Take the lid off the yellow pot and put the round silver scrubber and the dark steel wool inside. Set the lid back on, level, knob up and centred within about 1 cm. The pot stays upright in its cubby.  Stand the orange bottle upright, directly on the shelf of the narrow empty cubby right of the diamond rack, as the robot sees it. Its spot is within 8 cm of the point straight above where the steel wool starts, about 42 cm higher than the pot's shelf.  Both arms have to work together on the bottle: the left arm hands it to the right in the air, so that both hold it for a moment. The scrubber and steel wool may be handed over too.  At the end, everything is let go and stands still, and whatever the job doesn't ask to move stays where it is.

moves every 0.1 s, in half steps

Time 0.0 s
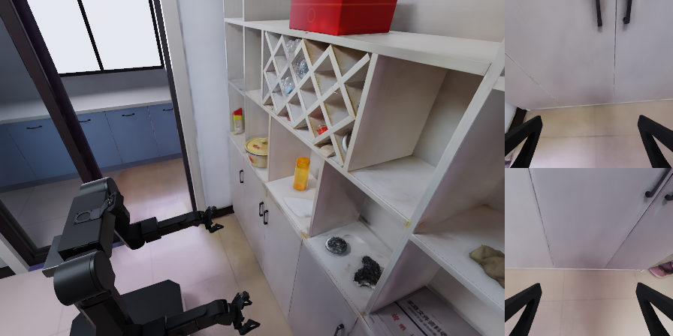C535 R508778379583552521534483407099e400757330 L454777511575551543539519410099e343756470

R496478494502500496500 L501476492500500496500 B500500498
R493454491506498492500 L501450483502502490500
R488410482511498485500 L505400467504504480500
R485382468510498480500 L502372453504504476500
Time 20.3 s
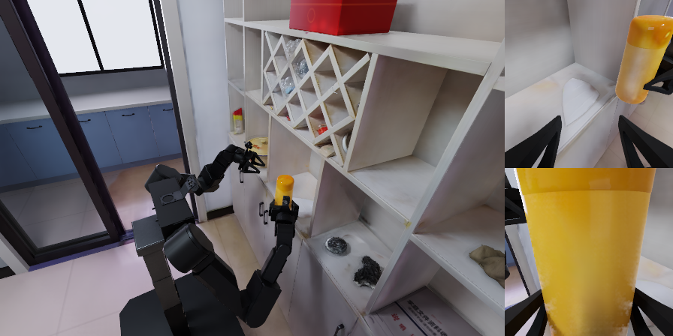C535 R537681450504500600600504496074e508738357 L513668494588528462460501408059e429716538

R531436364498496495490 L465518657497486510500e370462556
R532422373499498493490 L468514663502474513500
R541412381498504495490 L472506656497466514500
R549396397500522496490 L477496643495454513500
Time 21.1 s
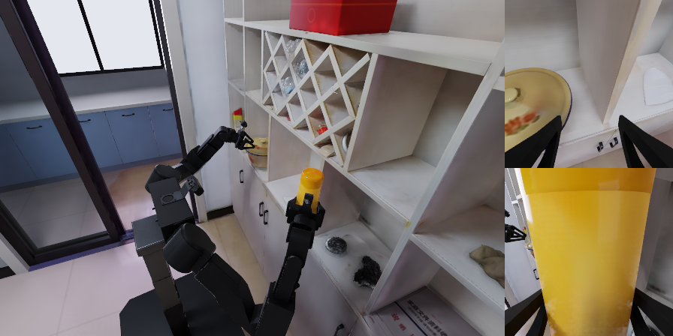C535 R553643412531501595595504469074e519710332 L503663547589543515517499401059e404697551

R529364431498538492490 L495486628498448515500
R533370436497538494490 L510504629493470521500
R541374436497538496490e516374459 L517514633490492526500e498430515
R543374435499540497490e508372461 L516520635486492524500e497430514
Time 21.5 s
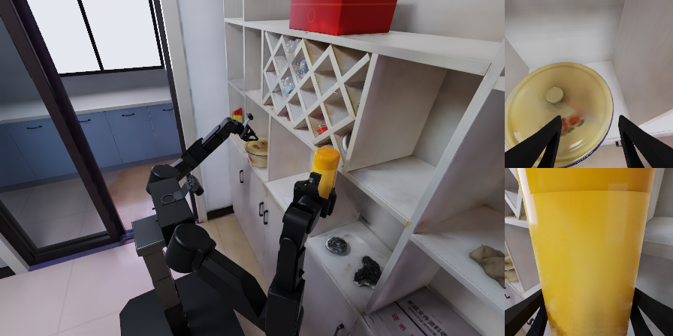C535 R559617400555500583583501445074e525688328 L506664568579556525529501404059e407687554

R547376428498544499490 L505522631489488524500
R555380435500540500490 L505520590489492515500
R570388441502542501490 L507520561488494509500
R593418456503538504490e504412509 L509514525493498505500e501474503
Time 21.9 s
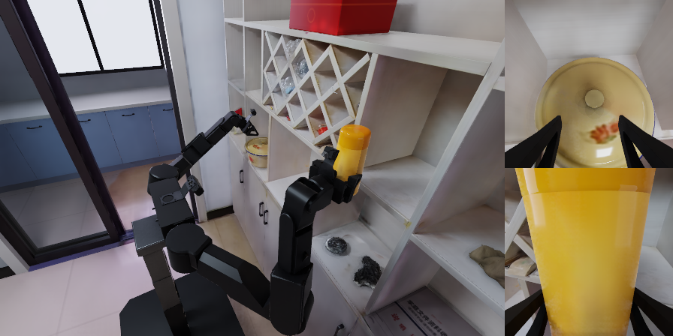C535 R569596388577499564564498423074e527669326 L506666583573563527533501406059e407680555

R605444476502530505490e505428516 L511506509e496474503
R623484489498528508490 L498504508
R627496498502524508490 L489500515
R623506502502524508490 L488500514
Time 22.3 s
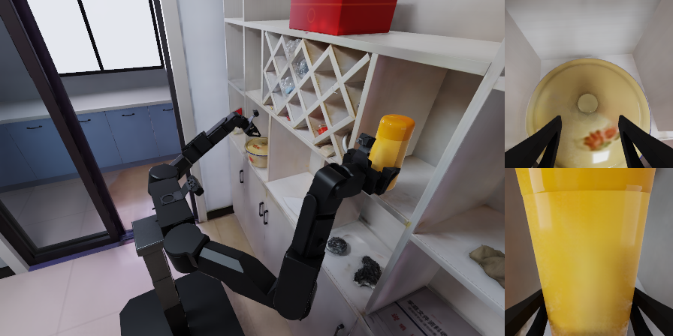C535 R593588385589499545545499411074e530658332 L509667582572565524532500405059e408676555

R617506503502522505490 L490500513e483480502
R596508501502518505490 L491500511e483476502
R577512497502516505490 L490500513
R549516495501510503490 L499502506
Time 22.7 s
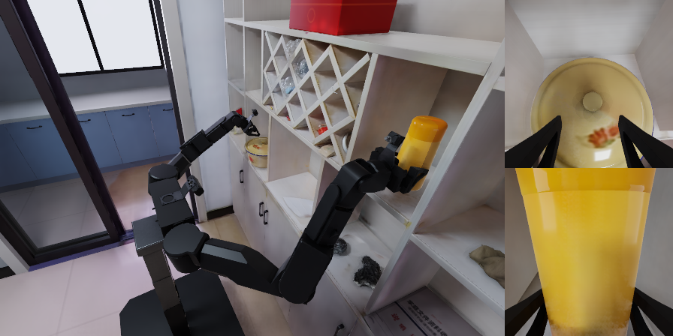C535 R610589386594499534534500406074e533655339 L508666583572565525533500405059e406674555

R530520499 L503504499
R520526497 L504504497
R518536501 Le490480501
R516540500 Le488478500
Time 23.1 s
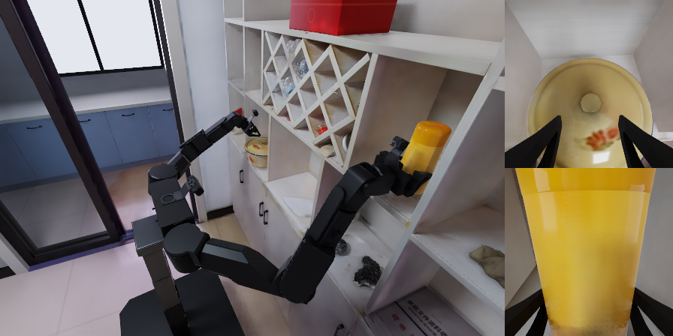C535 R614593387594500533533500406074e534656340 L509667583573564524532498405059e406673555

R511532497 L494498503
R501512498 L496494503
R496502495 L501494498
R496502491502500501527 L501496498
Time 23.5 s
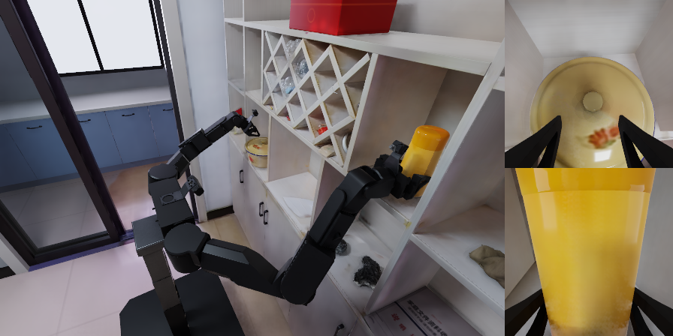C535 R616597389594500533533500406074e534658340 L508667583572565524533499406059e405672556

R496500491502500501527
R498500492500500500522
R498502492
R499502490
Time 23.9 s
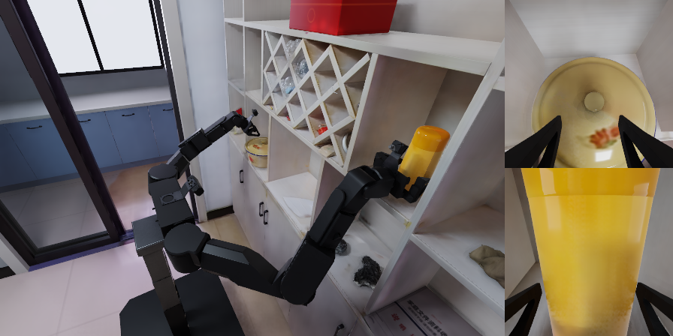C535 R615597388594500533533500406099e534658340 L508667584572565525533500406059e405671556

R499502490
R501502494
R482496492
R463490488
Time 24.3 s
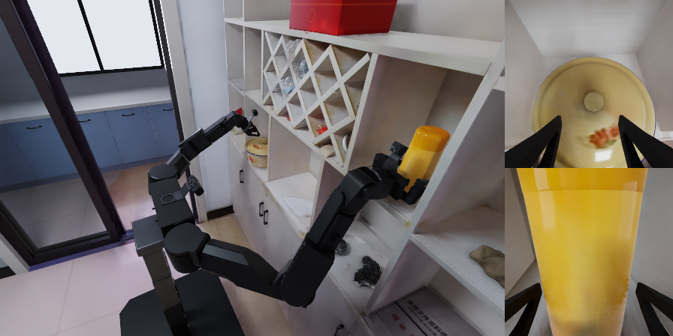C535 R614597387594501533533501406099e533659338 L508667584572565525533499406059e405671556

R433478476
R415474471
R401478468e482520462 Le493486501
R394488468e478522461 Le493484501
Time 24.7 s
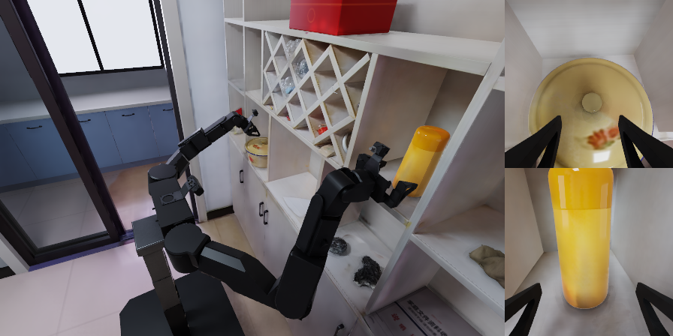C535 R598595381594502533533502406099e530660332 L508667583572565524533499406059e404670556

R406492475499498493500 L495500504
R419492478498500495500
R443494487
R462494495
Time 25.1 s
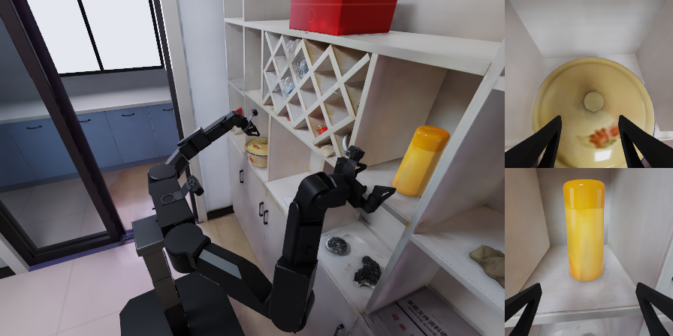C535 R584594376594501533533501406099e526662326 L508667584572565525533499406059e404669556

R480498498e486492481
R490496497e486492483
hold
R498496503
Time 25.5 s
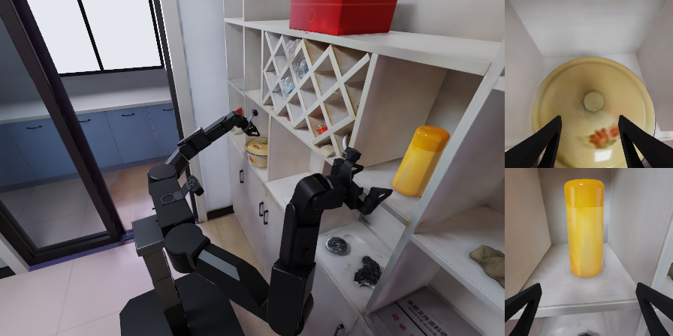C535 R582594375594501533533502406099e525662324 L508667584572565525533499406059e404669556

R500498504
R500498504
R499496502
hold
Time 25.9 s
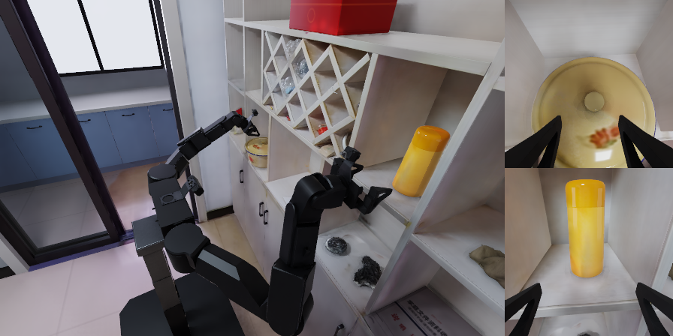C535 R582594376594501533533501406099e525662324 L508667584572565525533499406059e404669556

hold
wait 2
R494522499 L515516502
R489544496 L530532500
R486588492496500507500 L544554499
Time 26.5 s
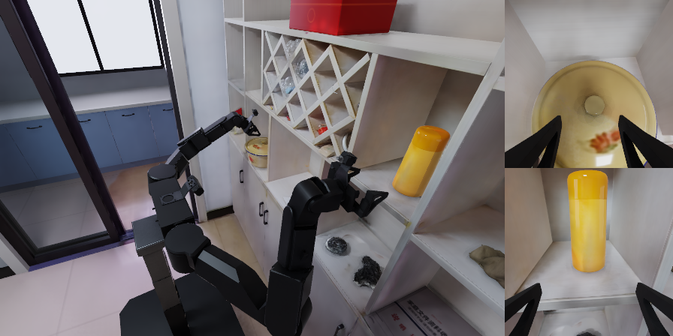C535 R581600376594501534533502406099e523664321 L509667585574562526534500406059e404669556

R485610482496502511500 L552570501
R490626485489504524500e446528440 L549584498496502507500
R497632489485506535500e454508451 L538582498496502507500
R503630490483506539500 L526566499495502504500
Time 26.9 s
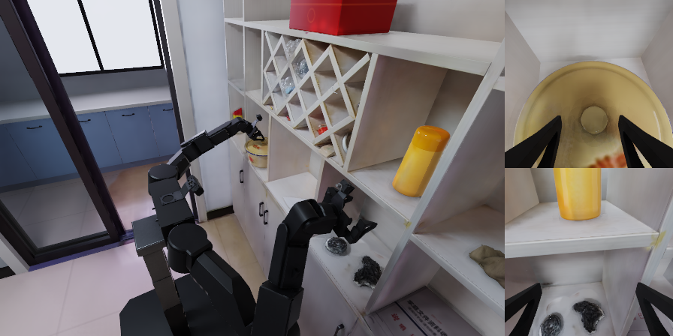C535 R580624373593520530530503405099e514670311 L515675586574562527534500406059e408672555

R509642496483504543500 L522560498495500504500
R514642499484506546500 L519550495496500507500
R513640501483506548500 L518538492496502507500
R526632515485502540500 L517528491
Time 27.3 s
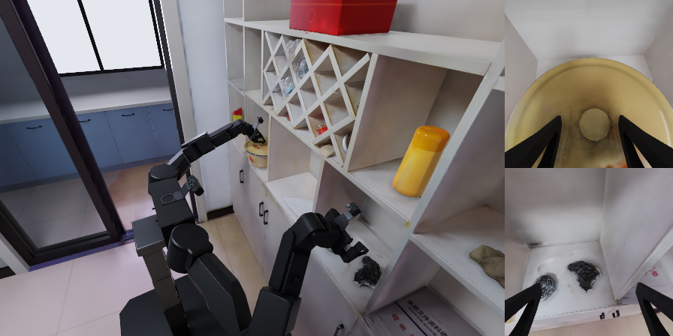C535 R582647373584548524527501404099e512670309 L517679586573563527534500406059e409673555

R539630524487502532500e514502512 L513526493
R557616545490498517500e530510528 L513524493
R567602569491492504500 L513524493
R575590571493488505500 L511522492497502501460
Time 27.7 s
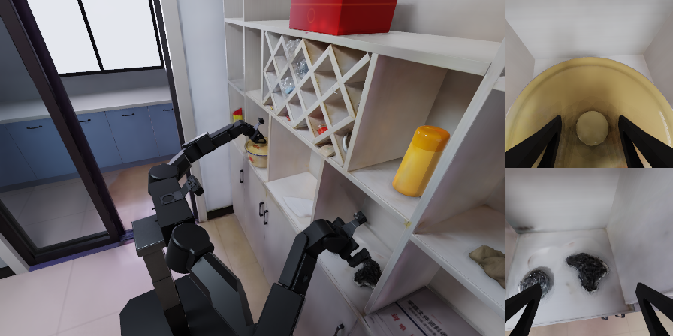C535 R593669384578558523531496405099e517673314 L518681585573564525534499406052e410674555

R579604560487488516500 L506514497499500502460
R578596525482492529500 L500506500499500502467
R571592503477490542500 L503498499501500498481
R565566486481494538500 L502498501501500498481
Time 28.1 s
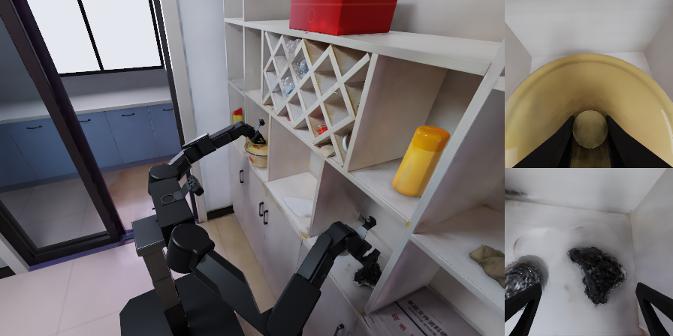C535 R604687391565573522544488411099e525676324 L518682585572564525533499406032e411674555

R557552479485498531500 L500500500500500500481
R538544485489500524500e520476530 L499482497
R528534490493502517500e515476522 L497462496
R517514491493502508500 L497442494
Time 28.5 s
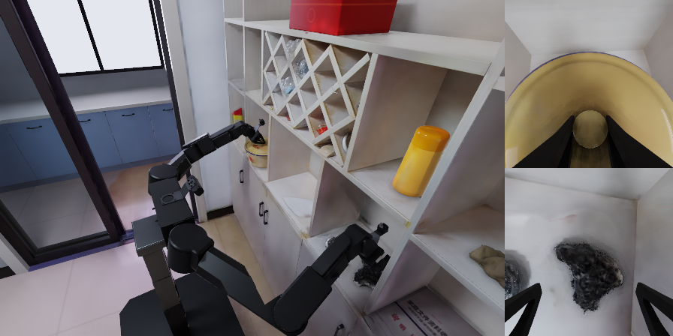C535 R612694389551584516548487413099e529672330 L517682585570567524533499406032e411674555

R508508498 L497422494
R503506504 L501432494502500492490
R503504504 L502450497502500492490
R503504504 L502472497
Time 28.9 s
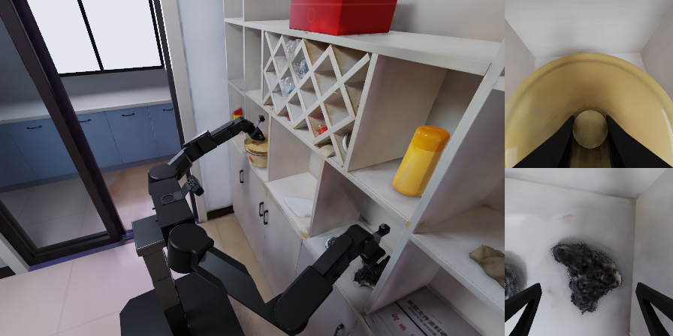C535 R612695388551585515547488413099e530671331 L517676584570567525534500406032e412671555

R501504503 L502474497501502494490
L502472497501502494490
L501474498
L501474498
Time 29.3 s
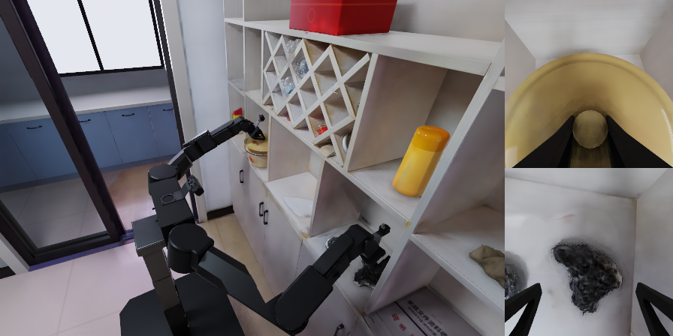C535 R612695389550585515547488413099e530672331 L517674584571566525534500406032e412671555

L499482497
L499490497
L499496497
L498496499
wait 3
R506516497497492505500
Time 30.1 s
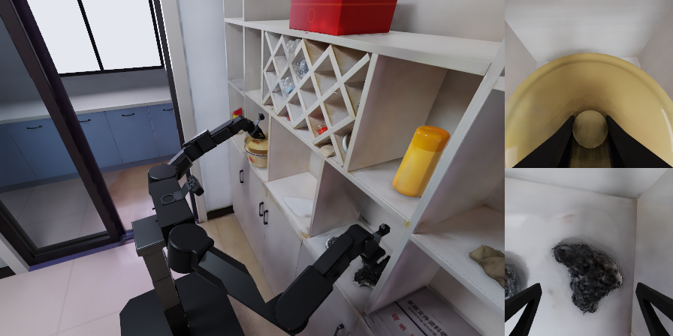C535 R612695389550585516547488413099e530672331 L517673584572565525534499406032e412671555

R511532492493484512500
R520544484489482517500
R522546480489480517500
R519542483493492512500
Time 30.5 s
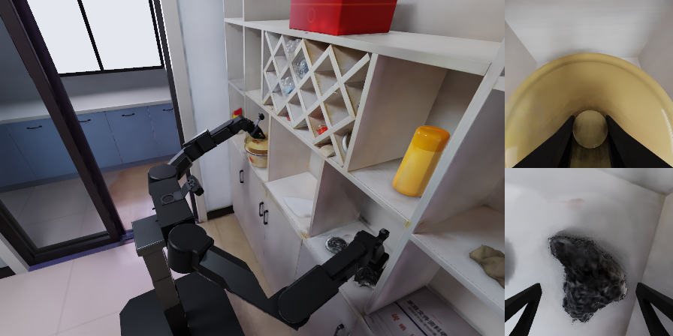C535 R614703388539591517563487424099e532671335 L517673584572565525534499406032e412671555

R513540484496500507500e504488509
R505540491e500490500
R502538488
R502534488
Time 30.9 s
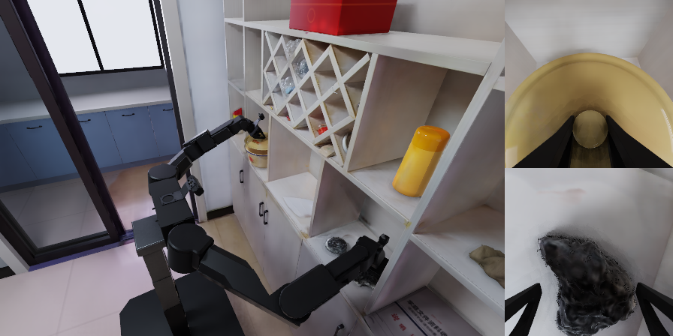C535 R616710388536592517565489424099e533670337 L517673584572565525533499406032e412671555

R500536491
R498528487
R500514488
R501502489
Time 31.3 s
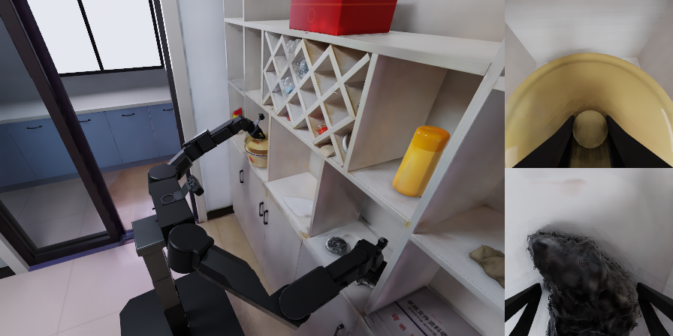C535 R616715388535592517564489424099e533672337 L517673584572565525533499406032e412671555

R501502489
R501502489498502499460
R501502489498502499460
R499502493498500499460
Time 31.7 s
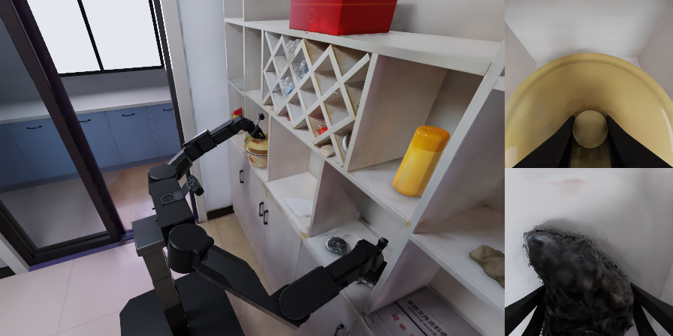C535 R616715388535592516564489424080e533672337 L517673584572565525533499406032e412671555

R499502497500500500460
R499502497500500500460
R500502496500500500460
R497486496
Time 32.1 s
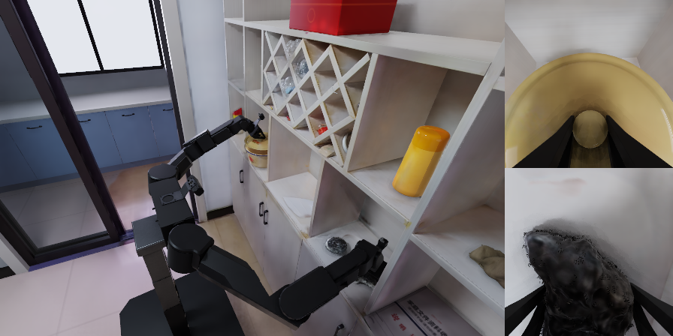C535 R616715388535592516564489424080e533672336 L517673584572565525533499406032e412671555

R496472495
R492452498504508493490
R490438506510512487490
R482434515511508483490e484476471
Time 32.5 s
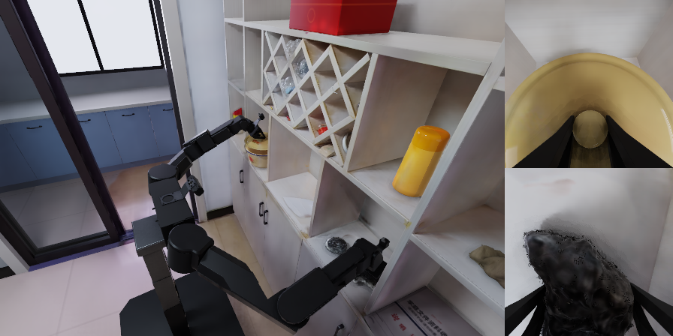C535 R614710386539591515557489419080e531671333 L517673584572565525533499406032e412671555

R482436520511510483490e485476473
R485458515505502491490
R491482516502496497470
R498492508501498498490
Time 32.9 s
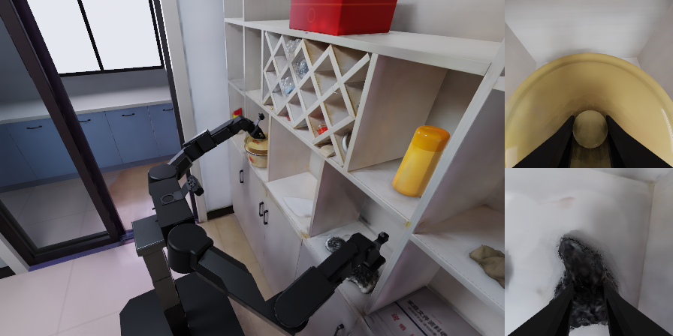C535 R613704387545588516553488416031e530668330 L517673584572565525533499406032e412671555

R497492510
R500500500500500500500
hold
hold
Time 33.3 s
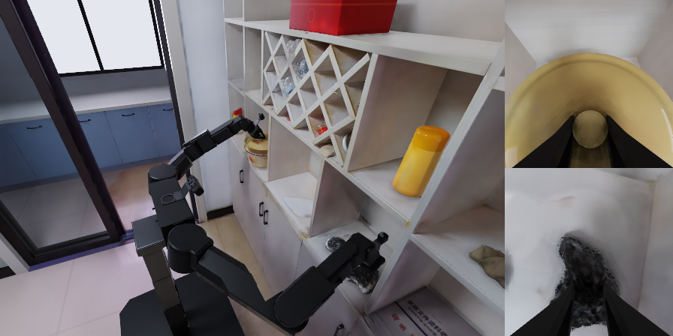C535 R612704387544588516553488416030e530668330 L517673584572565525533499406032e412671555

hold
hold
R493494496503510502540
R488490493509520505540
R478486495513524505540
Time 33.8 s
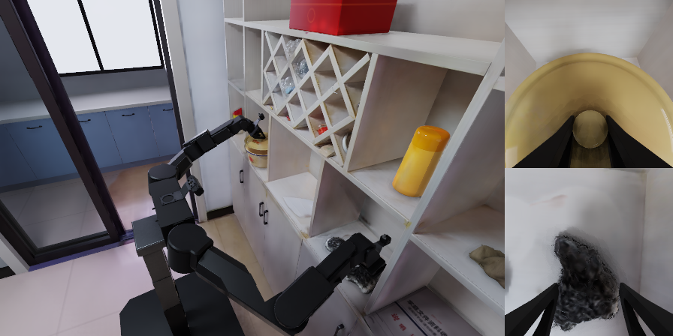C535 R612704385544589514543492410069e529668330 L517673584572565525533499406032e412671555

R476482494515528506536
R479484497511520504525
R486490501508512502510
R490496506504504500500e497488494
